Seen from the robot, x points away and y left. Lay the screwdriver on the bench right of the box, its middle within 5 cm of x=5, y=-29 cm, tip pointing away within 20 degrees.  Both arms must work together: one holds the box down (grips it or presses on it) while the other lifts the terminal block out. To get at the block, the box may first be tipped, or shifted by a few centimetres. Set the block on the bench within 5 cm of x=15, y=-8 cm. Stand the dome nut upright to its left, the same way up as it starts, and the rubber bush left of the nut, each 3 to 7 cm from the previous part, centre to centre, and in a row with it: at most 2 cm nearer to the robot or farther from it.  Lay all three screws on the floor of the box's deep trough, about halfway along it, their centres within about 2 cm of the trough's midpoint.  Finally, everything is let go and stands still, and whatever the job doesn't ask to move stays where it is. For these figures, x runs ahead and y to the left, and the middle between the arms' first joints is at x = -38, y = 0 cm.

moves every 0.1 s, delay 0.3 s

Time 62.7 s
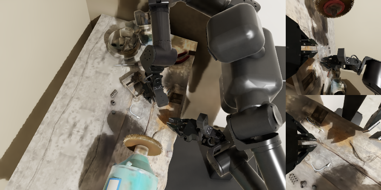C557 R511783426500600500406500467013e526677487 L527768389415521549550500587016e609728288

R500506500
R500503500
hold
hold
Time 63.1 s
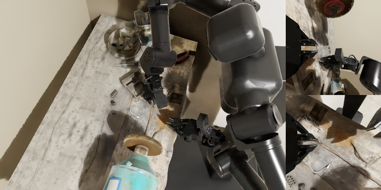C557 R511786426500600500406500467013e525679487 L527768389415521549550500587016e609728288

hold
R500501500500499501487
R500501500500499501487
R501501501500499500494
hold
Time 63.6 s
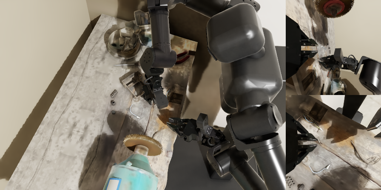C557 R511786426500600500406500467010e525679487 L527768389415521549550500587016e609728288

hold
hold
R499487502
R498473503
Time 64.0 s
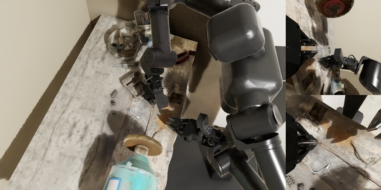C557 R511786426500600500406500466005e525679487 L527768389415521549550500587016e609728288

R485466513500495501497
R475467523500491501497
R471480532500492502497
R471492531500492502497
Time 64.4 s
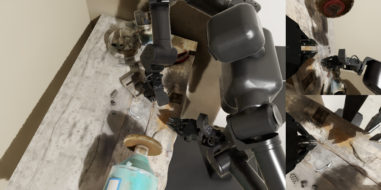C557 R511780427501600500407501464005e527675489 L527768389415521549550500587016e609728288

R477499528501493500497
R476499528501493500497
R476499527500493501497
R477500526500494501497
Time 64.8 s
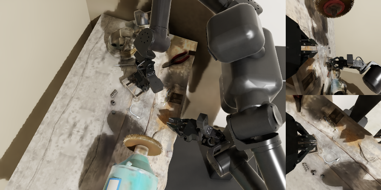C557 R501774437500600500412500452005e532666496 L527768389415521549550500587016e609728288

R487500516500496500497e503496502
R489500513500497500497e501496500
R488499512500496500497
R487500514501497501497
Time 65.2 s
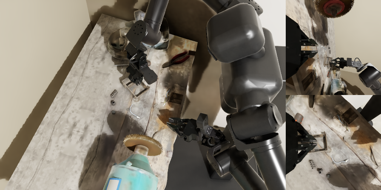C557 R493774446500600500418500443005e535665500 L527768389415521549550500587016e609728288

R490500511501498501497
R494500508500498500497
R494500507
R495500507500499500497
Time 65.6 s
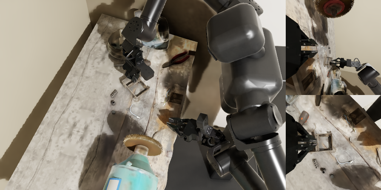C557 R488774451500600500421500439005e535665500 L527768389415521549550500587016e609728288

R495500507500498500497
R495500506
R495501506500499500497
R498501503
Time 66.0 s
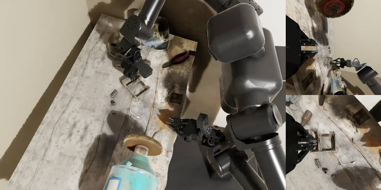C557 R486774453500600500423500436005e535665501 L527768389415521549550500587016e609728288

R500500502
hold
hold
hold
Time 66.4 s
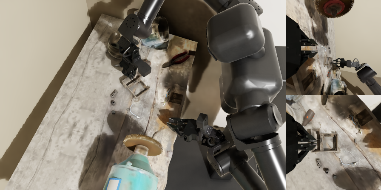C557 R485774455500600500424500435005e535666501 L527768389415521549550500587016e609728288

hold
R501503501
R502506500
R501511501
R499514502
R499510501
R500508500
R499508500
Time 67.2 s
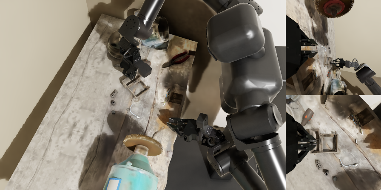C557 R485777455500600500424500435005e535667501 L527768389415521549550500587016e609728288

R499509500
R500508500
R500508499
R500508500
